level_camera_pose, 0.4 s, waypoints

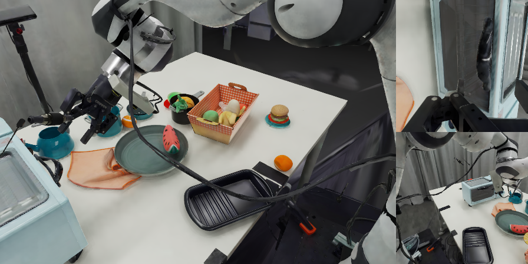R -305 411 516, -57 59 -57, -43 -81 -40, 65. Camera 642, 0 61 79, 100 0 0
R424603379443559443457419460065

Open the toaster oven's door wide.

R417612366444559442459419458044
